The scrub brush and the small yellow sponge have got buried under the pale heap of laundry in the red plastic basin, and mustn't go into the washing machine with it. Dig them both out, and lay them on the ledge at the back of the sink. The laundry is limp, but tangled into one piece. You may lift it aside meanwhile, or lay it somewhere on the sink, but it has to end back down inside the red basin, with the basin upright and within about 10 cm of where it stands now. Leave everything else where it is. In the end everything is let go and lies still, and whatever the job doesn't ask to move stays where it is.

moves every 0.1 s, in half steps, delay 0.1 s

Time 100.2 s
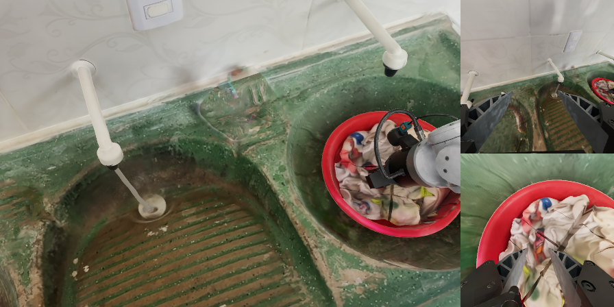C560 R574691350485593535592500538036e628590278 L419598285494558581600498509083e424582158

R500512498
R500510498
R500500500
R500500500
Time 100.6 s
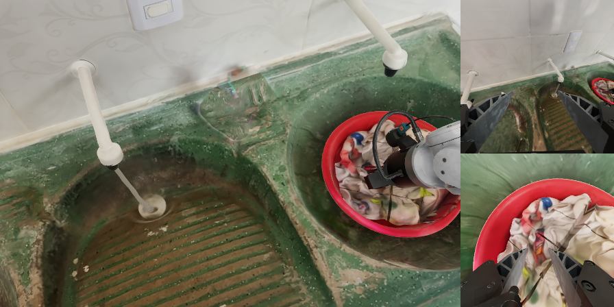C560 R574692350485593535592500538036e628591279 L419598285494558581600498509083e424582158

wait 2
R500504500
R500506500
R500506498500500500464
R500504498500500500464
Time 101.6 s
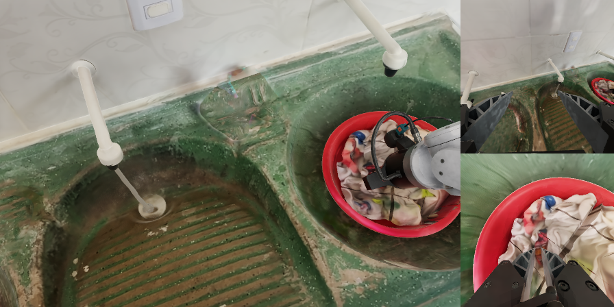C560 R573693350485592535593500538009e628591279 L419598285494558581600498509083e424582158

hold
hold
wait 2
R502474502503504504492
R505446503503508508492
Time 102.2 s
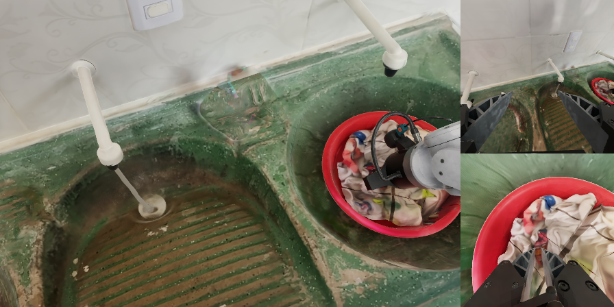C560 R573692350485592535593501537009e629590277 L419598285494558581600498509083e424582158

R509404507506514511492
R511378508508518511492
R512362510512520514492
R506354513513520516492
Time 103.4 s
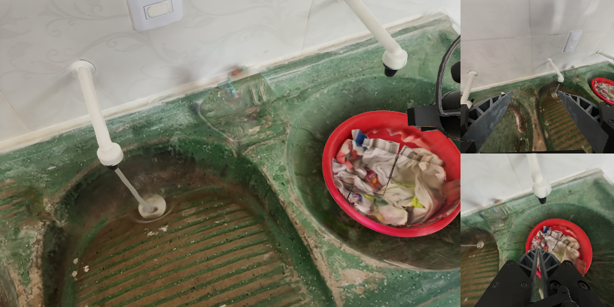C560 R570639347476585547597518517000e636582256 L419598285494558581600498509083e424582158

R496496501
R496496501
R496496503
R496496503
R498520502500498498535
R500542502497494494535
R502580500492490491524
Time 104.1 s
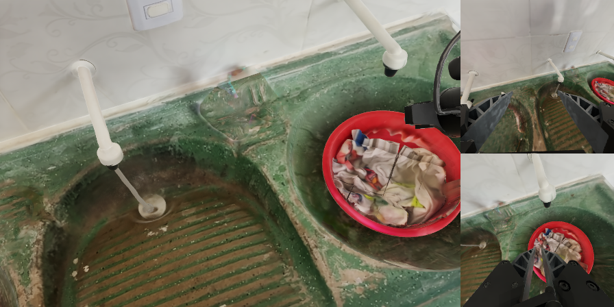C560 R570642348477585547597516519028e635582258 L419598285494558581600498509083e424582158

R502602502492488487506
R504618497490486485500
R502622498490484485500
R502620498490486485500
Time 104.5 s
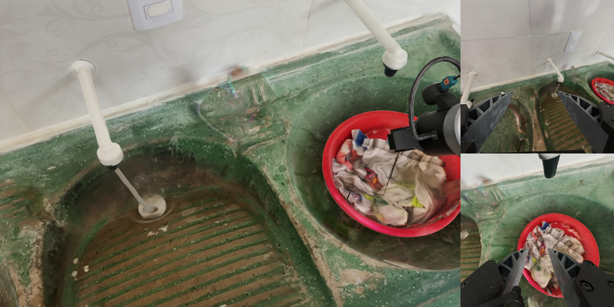C560 R572663349481589542596507528034e633584265 L419598285494558581600498509083e424582158

R500614498490486485500
R499588496492488489500
R497566496495492493500
R497536496497496496500
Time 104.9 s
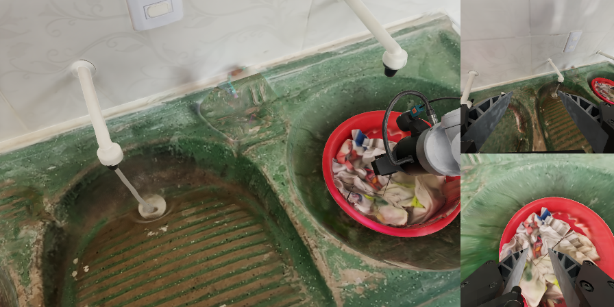C560 R573681350486592537594500535034e631587273 L419598285494558581600498509083e424582158

R497514496
R498504498
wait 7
R500504500
R498508500
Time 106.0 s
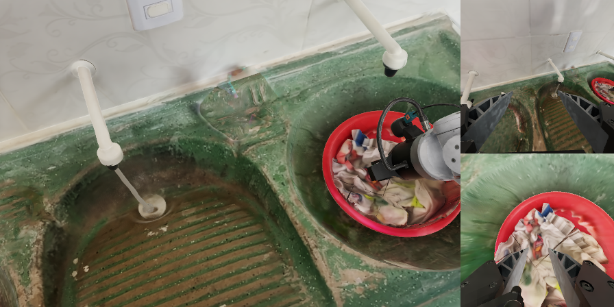C560 R573683349486592536594500535034e630588275 L419598285494558581600498509083e424582158

R498510498
R498510498
R498510500
R498510500
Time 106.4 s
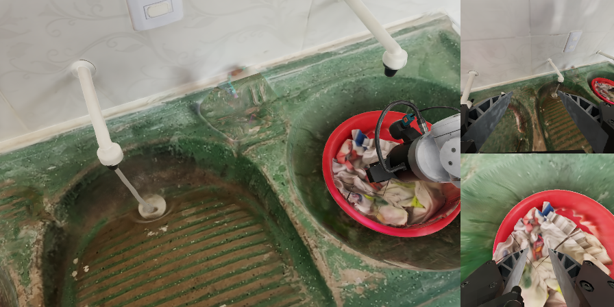C560 R572685349486592536594500535034e629589276 L419598285494558581600498509083e424582158

R498510498
R498510498
R498510498
R498510498
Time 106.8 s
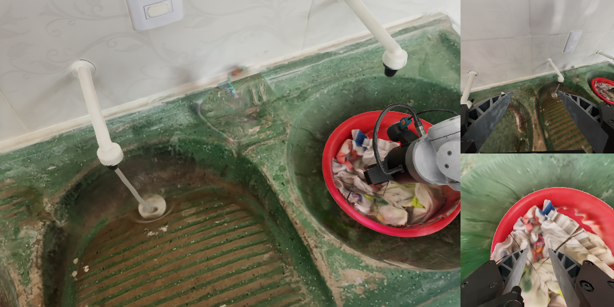C560 R572687349486592536594500535034e629589277 L419598285494558581600498509083e424582158

R498510498
R498510500
R498510500
R498510498
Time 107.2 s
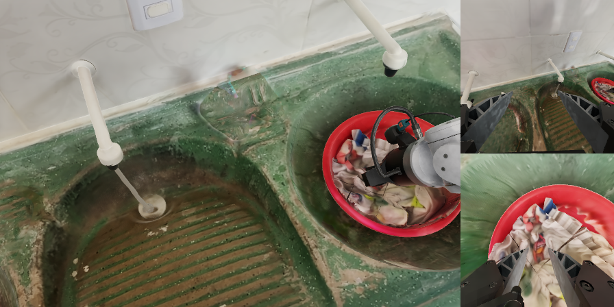C560 R572689349486592536594500535034e629590278 L419598285494558581600498509083e424582158

R498510498
R500510498
R500510500
R500510500
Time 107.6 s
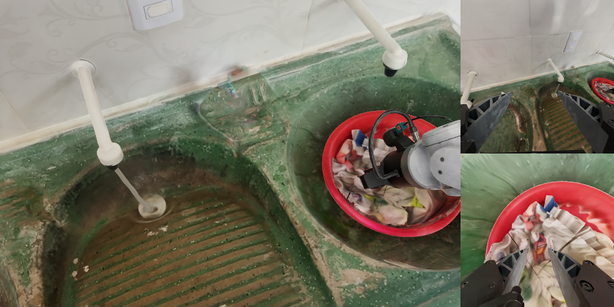C560 R571690349486592536594500535034e628590278 L419598285494558581600498509083e424582158

R500510498
R500508498
R500510498
R500512498
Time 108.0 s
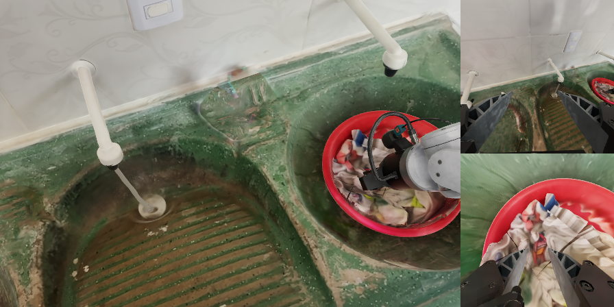C560 R571692349486592536594500535034e628591279 L419598285494558581600498509083e424582158

R500512498
R500500500
R500500500
hold
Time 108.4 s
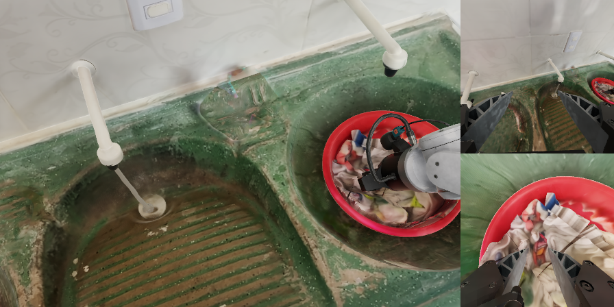C560 R571693349486592536593500536034e627591280 L419598285494558581600498509083e424582158

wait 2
R500502500
R500502500500500500466
R500502498500500500466
R504502499500500500480
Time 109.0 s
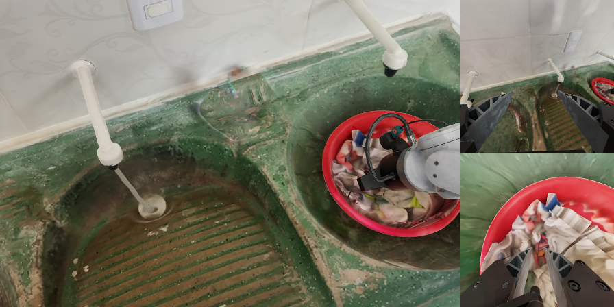C560 R571693350486592536593500536010e627591280 L419598285494558581600498509083e424582158

R504502497500500500491
R502502498500500500491
R502500498500500500491
hold
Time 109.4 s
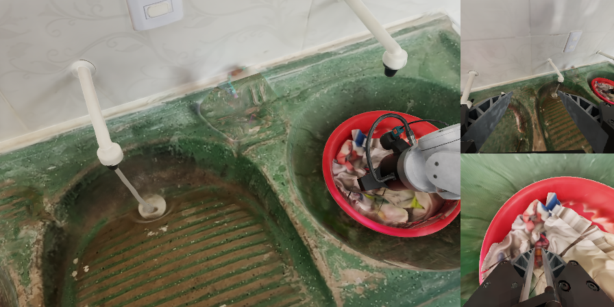C560 R571693349486592536593501536010e627591279 L419598285494558581600498509083e424582158

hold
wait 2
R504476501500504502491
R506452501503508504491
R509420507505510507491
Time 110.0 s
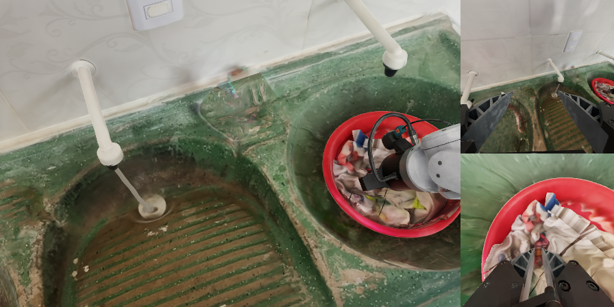C560 R571689349485592537594502533010e629589277 L419598285494558581600498509083e424582158

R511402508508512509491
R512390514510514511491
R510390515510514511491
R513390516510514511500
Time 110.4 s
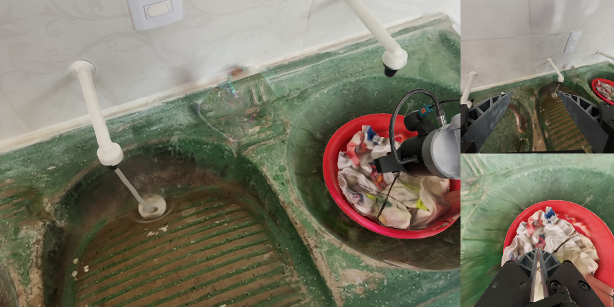C560 R574671349483590540597507525000e633585267 L419598285494558581600498509083e424582158

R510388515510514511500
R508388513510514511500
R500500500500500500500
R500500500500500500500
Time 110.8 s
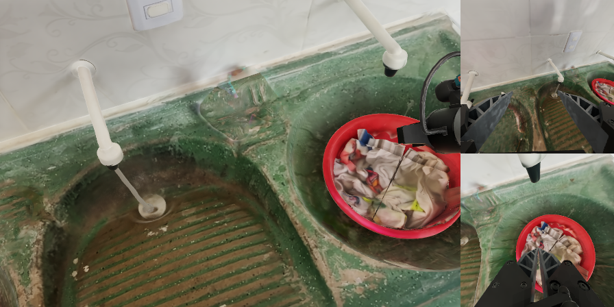C560 R576656350482587545598511518000e635582260 L419598285494558581600498509083e424582158

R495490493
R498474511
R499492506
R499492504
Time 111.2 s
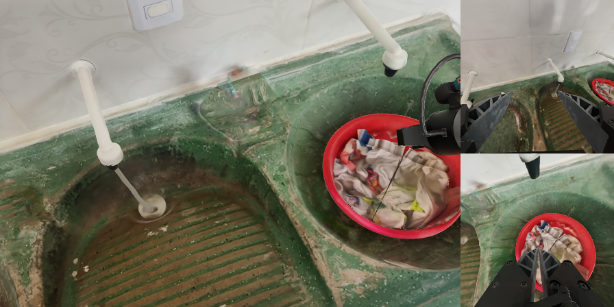C560 R575656349481588543598512517000e635583261 L419598285494558581600498509083e424582158

R500512510502498498535
R503530516501496496535
R501562518497492492524
R502582522496490488506
R500592522496490488500
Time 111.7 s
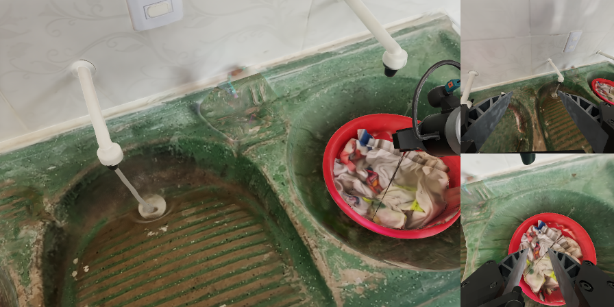C560 R577667353485589543597506522034e633584266 L419598285494558581600498509083e424582158

R500592522496490490500
R499572516497492492500
R496552511497494494500
R493524507
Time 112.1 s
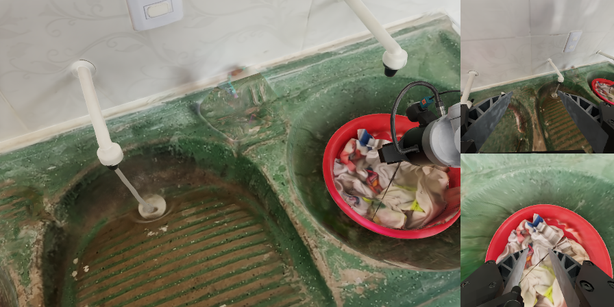C560 R578681356488591540596500527034e630588275 L419598285494558581600498509083e424582158

R494508503
R497500505
R497500505
R496498503
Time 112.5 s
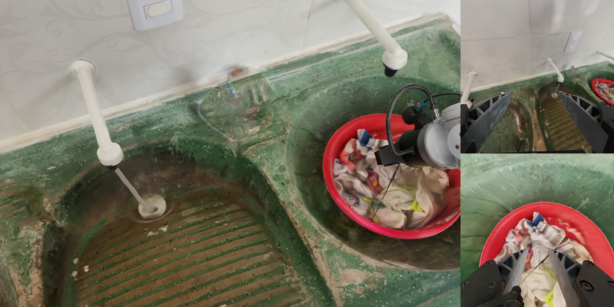C560 R578682357489591540596500527034e629589276 L419598285494558581600498509083e424582158

R496498501
hold
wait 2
R497510505492502491500
R497520505483502482500
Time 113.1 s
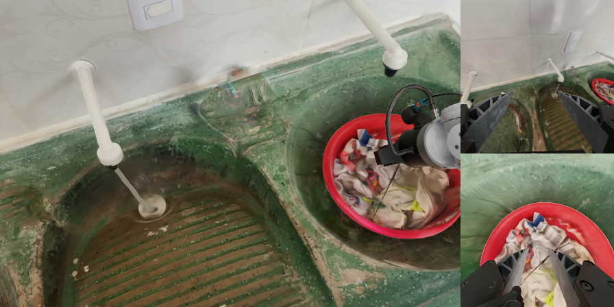C560 R578684356492592537596498526034e628590278 L419598285494558581600498509083e424582158

R487520510481500483500
R488518512481500483500
R489510510491500491500
R491500508
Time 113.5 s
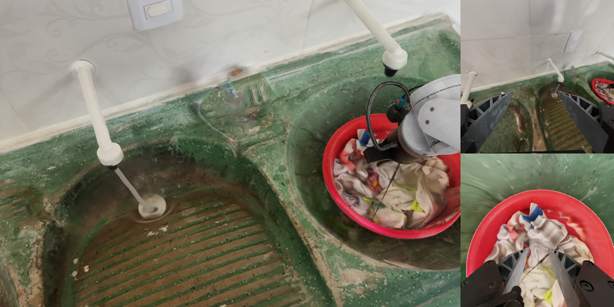C560 R577688357502597526596491527034e623593286 L419598285494558581600498509083e424582158

hold
hold
hold
hold
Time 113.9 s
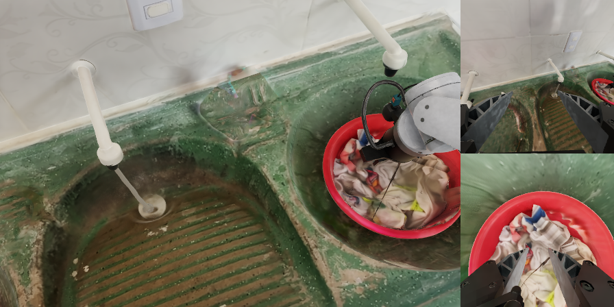C560 R576688357502597526596491527034e623593287 L419598285494558581600498509083e424582158

R502502502
R500506502
R500510502
R500512498
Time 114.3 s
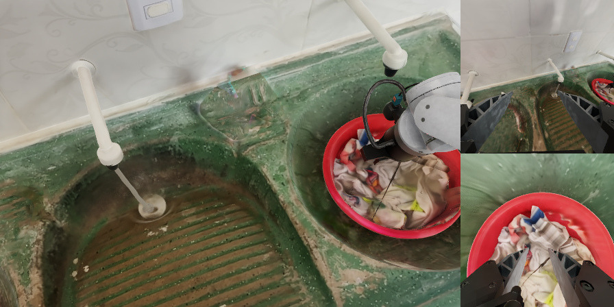C560 R577688358502596527596491526034e623593287 L419598285494558581600498509083e424582158

R500514498
R500514498
R500514498
R499514496
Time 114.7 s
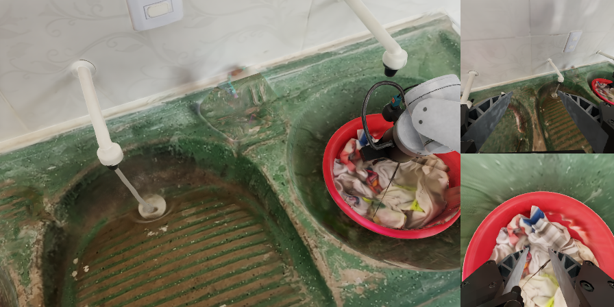C560 R577690359502596527596491526034e622594287 L419598285494558581600498509083e424582158

R501514494
R501516494
R501518494
R500500500500500500500
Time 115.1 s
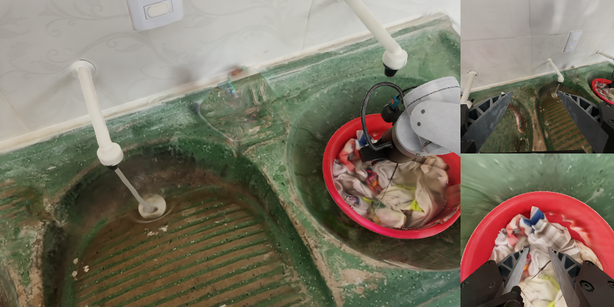C560 R577691359501596528596491526034e622594288 L419598285494558581600498509083e424582158

R500500500
hold
hold
R502502498500500500466
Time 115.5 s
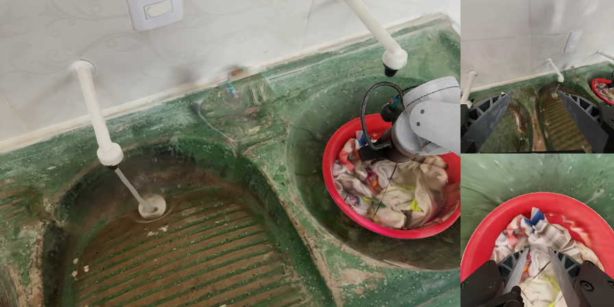C560 R577691360501596528596491526034e622594288 L419598285494558581600498509083e424582158

R502502498500500500466
R502504498500500500480
R504504499500500498491
R504502497500500498491
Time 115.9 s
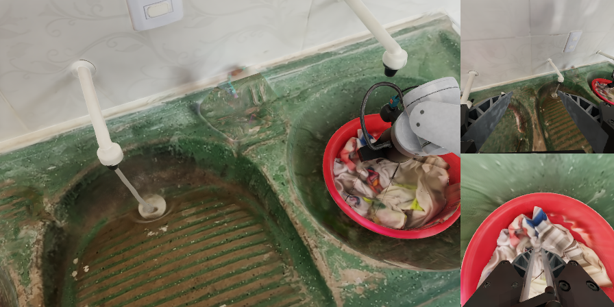C560 R576691360501596528596492526010e622594288 L419598285494558581600498509083e424582158

R502502498500500500491
hold
hold
hold
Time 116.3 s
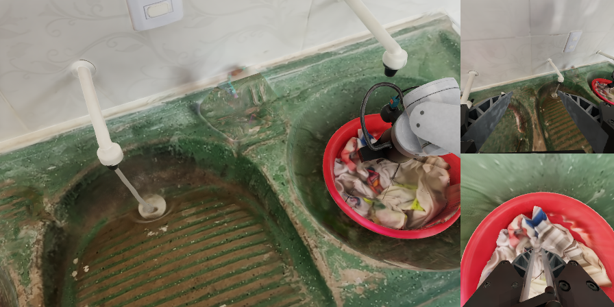C560 R576691360501596528596491526010e622594288 L419598285494558581600498509083e424582158

hold
R502490498
R501478496
R502472498500500502491
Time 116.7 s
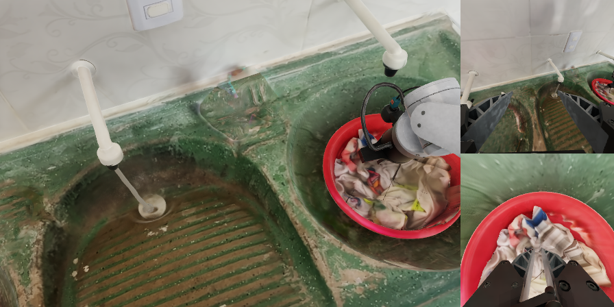C560 R577689359501596528596492526010e623594287 L419598285494558581600498509083e424582158

R502470498502498502491
R502468500
R502468500502500502491
R503480504
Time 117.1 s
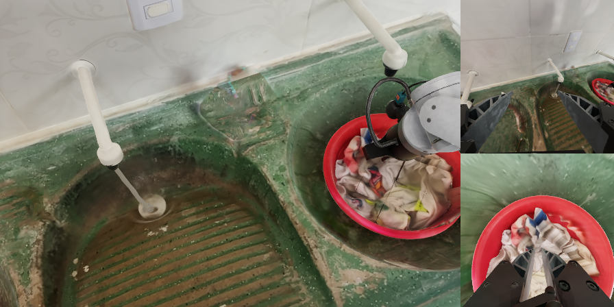C560 R577684358500596528596492527010e624592285 L419598285494558581600498509083e424582158

R501490504
R496494503
R496494503
R497494505
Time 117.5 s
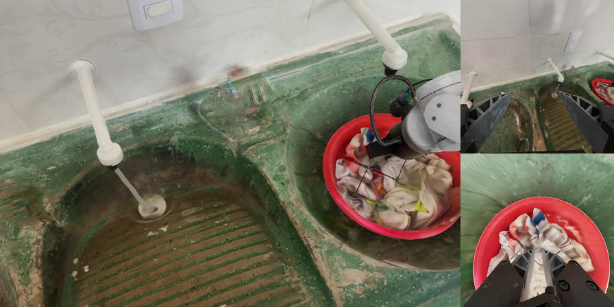C560 R578684358500596528596492527010e625592284 L419598285494558581600498509083e424582158

R497494505
R497494505
R496496503
R496496503
R498498502
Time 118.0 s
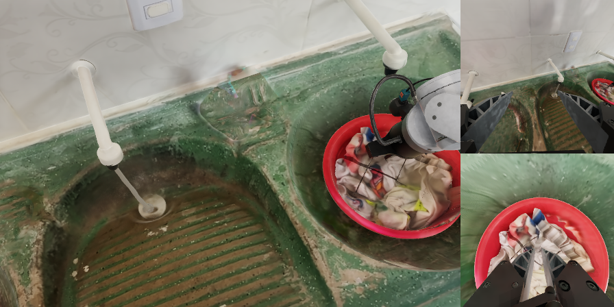C560 R577683358499596529596493527010e625591284 L419598285494558581600498509083e424582158

hold
hold
hold
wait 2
R500496500502500502491
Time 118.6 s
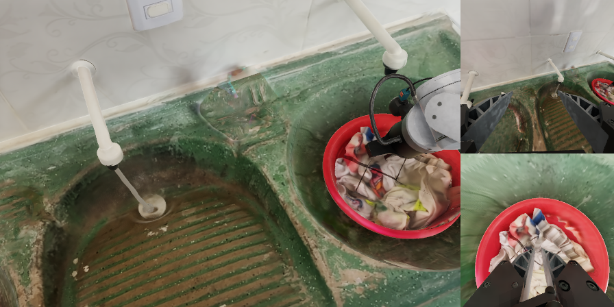C560 R577683358499596529596493527010e625591284 L419598285494558581600498509083e424582158

R500492498
R502490498
R502490498
R502490498502500500491
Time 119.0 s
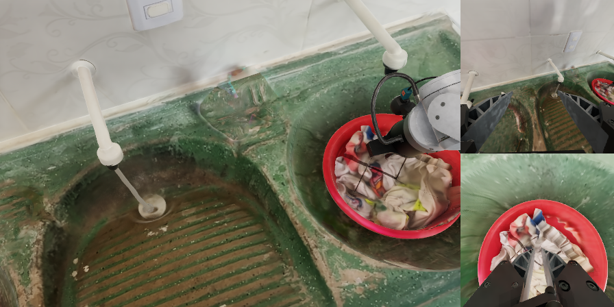C560 R577681358498595530596493527010e626591283 L419598285494558581600498509083e424582158

R502490498
R502490498502500502491
R502490498
R504492497
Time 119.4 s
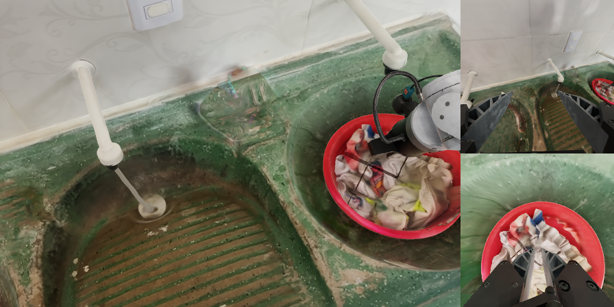C560 R577679357497595531596494527010e626590281 L419598285494558581600498509083e424582158

R504490497
R503490495502500500491
R502492498
R504492497
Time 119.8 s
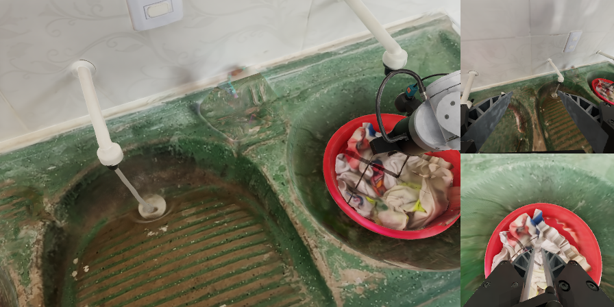C560 R577678357497595532596494527009e627590280 L419598285494558581600498509083e424582158

R504490497
R503490495502500502491
R504492497
R506492497
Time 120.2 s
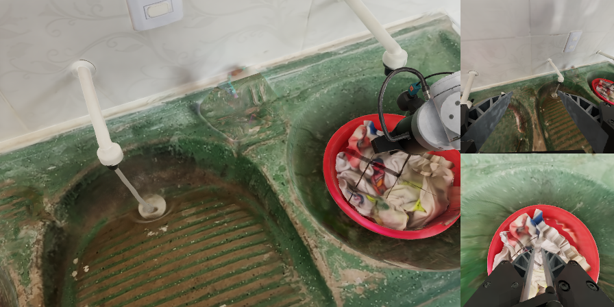C560 R577676357496594533596495527009e628589279 L419598285494558581600498509083e424582158

R503492495
R503490495
R504492497502500500491
R504492497
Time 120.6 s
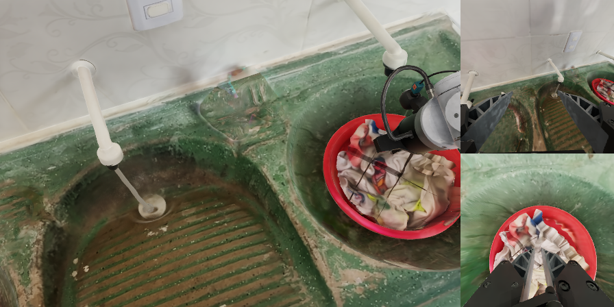C560 R577674356496594534596495527009e629588278 L419598285494558581600498509083e424582158

R503492495
R504490497502500500491
R504492497
R504496497
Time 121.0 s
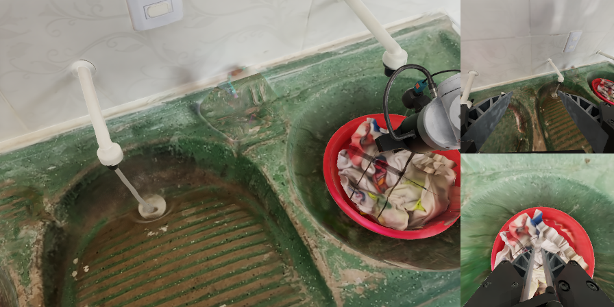C560 R577672356495594535596495527009e629588277 L419598285494558581600498509083e424582158

hold
hold
hold
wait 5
R499484496503498504491
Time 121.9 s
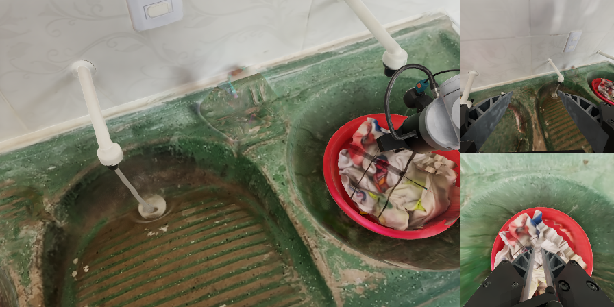C560 R577672356496593535596494527009e630587275 L419598285494558581600498509083e424582158

R501466492505498507491
R503456491505500507491
R503454491505500507491
R499454492508500509491
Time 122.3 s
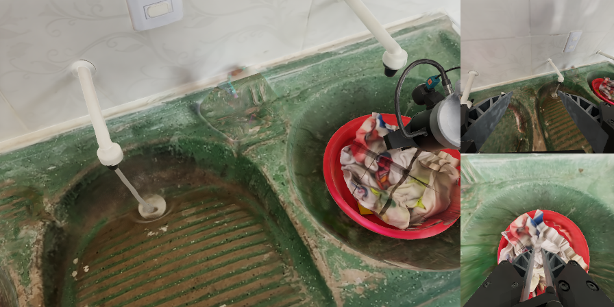C560 R577664354491592538596498528009e632586270 L419598285494558581600498509083e424582158

R499454492508500509491
R499452492507500507491
R499452494507500507491
R497450494507500507491
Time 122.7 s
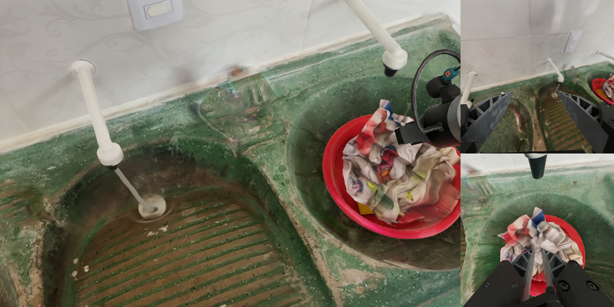C560 R577655352486590542596502528009e634584264 L419598285494558581600498509083e424582158

R497448494507500507491
R495444495509500507491
R495442495509500505491
R493442495507500505491
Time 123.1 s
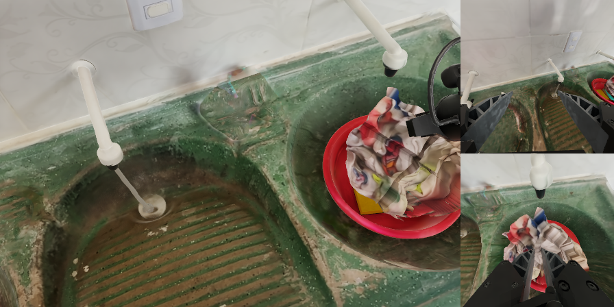C560 R576645350482587546596504528009e635583258 L419598285494558581600498509083e424582158

R493442497507500505491
R493446497509498503491e501484484
R494448499509500503491e501482484
R497474496
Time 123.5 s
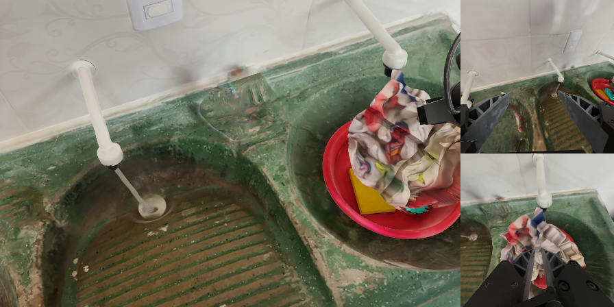C560 R574634349480584550596506529009e636581255 L419598285494558581600498509083e424582158

R500494500
hold
hold
hold
